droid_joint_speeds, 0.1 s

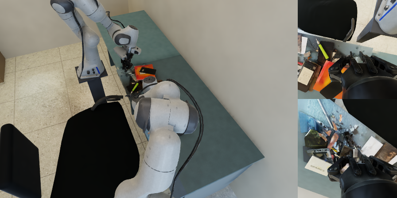R joints 46 33 19 -115 -27 144 51, 259 -36 23, 8 -2 -100, -53 85 -6, 30. L joints 18 -22 -56 -167 -44 132 -11, 207 413 74, -30 -7 -95, -22 98 0, 34. Camera -52 -705 1112, 24 58 -78, 92 -38 0

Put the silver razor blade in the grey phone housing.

[0.00, 0.00, 0.00, 0.00, 0.00, 0.00, 0.00, 0.65, 0.00, 0.00, 0.00, 0.00, 0.00, 0.00, 0.00, 0.62]
